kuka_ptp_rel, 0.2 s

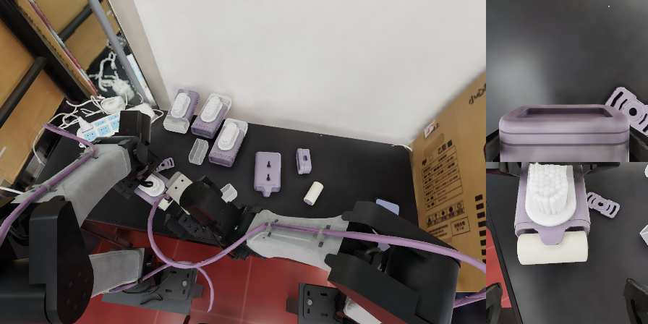R joints 69 99 45 16 4 4, 175 180 101, 36 71 -61, 89 -46 0, 87. L joints 9 78 39 -37 -20 -53, 238 328 79, 18 38 -91, 90 -43 -1, 72. Camera -12 6 717, 45 6 -89, 13 -99 0

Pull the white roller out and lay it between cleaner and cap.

R: PTP_REL {A1 -0.04, A2 0.02, A3 -0.13, A4 0.52, A5 -0.03, A6 -0.19}
R: GRIP(87.7)
L: GRIP(31.1)
